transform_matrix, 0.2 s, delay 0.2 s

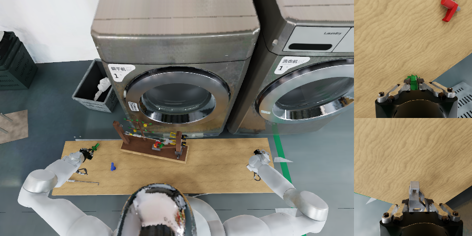R 473 -586 147, 45 -41 -79, 78 62 12, 32. L 535 553 136, 56 -2 -83, 48 82 30, 12. Camera 41 -41 1491, 47 1 -88, -3 -100 -2
right matrix: -0.442 0.776 0.450 0.473 0.667 0.620 -0.414 -0.586 -0.600 0.117 -0.791 0.147; gripper: 0.032
left matrix: -0.676 0.479 0.560 0.535 0.567 0.823 -0.020 0.553 -0.470 0.304 -0.828 0.136; gripper: 0.012

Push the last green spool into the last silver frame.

right matrix: -0.290 0.878 0.380 0.474 0.856 0.416 -0.307 -0.574 -0.427 0.237 -0.873 0.152; gripper: 0.000
left gripper: 0.000
